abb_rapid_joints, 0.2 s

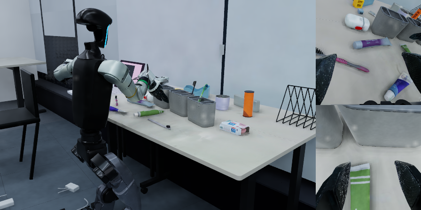R joints -59 15 8 24 58 55 -79, 374 30 70, 64 -6 -77, -9 -100 0, 56. L joints 24 65 56 23 -52 40 -70, 207 397 163, 87 -36 -35, -22 -89 39, 82. Camera -510 -1138 450, 56 78 -27, 81 -59 -1
T_ROB_R: MoveAbsJ [-59.3,15.3,7.8,23.5,58.1,55.3,-78.6], vmax, fine, tool0;
T_ROB_R: g_MoveTo 55.7;
T_ROB_L: MoveAbsJ [23.7,65.4,56.1,22.7,-52.2,40.2,-70.2], vmax, fine, tool0;
T_ROB_L: g_MoveTo 81.6;

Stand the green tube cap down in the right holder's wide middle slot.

T_ROB_R: MoveAbsJ [-61.4,16.9,8.1,28.0,57.1,53.4,-77.6], vmax, fine, tool0;
T_ROB_R: g_MoveTo 56.6;
